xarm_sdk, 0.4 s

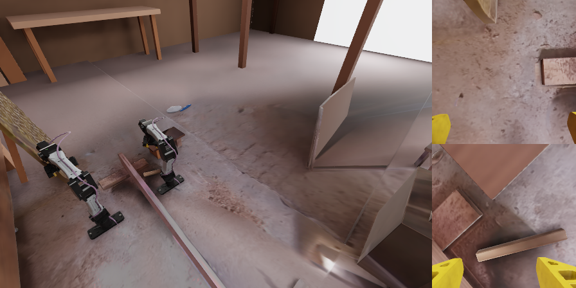R 234 -256 214, 29 -10 -95, -64 -76 -11, 59. L 277 269 307, 47 -3 -88, -1 -100 3, 94. Camera -929 185 1176, 57 -53 -63, -68 -73 0
right.set_servo_cartesian([234.0, -256.1, 213.9, -173.1, -16.5, -42.3])
right.set_gripper_position(532)
left.set_servo_cartesian([276.6, 268.6, 307.1, 178.3, -27.9, 0.3])
left.set_gripper_position(850)

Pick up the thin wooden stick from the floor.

right.set_servo_cartesian([206.9, -248.6, 154.1, -173.3, -8.1, -76.9])
right.set_gripper_position(529)
